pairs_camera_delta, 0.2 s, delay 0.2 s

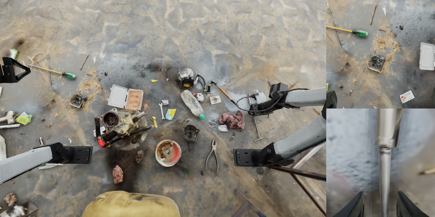R 534 21 856, -1 24 97, 99 -12 4, 34. L -479 -120 448, 0 -25 97, 100 2 0, 98. Camera 850, 1 -24 -97

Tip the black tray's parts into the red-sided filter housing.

R: position x=-6 y=-12 z=-49 rotation rx=+1.2 ry=+0.4 rz=-0.9 grip=+12
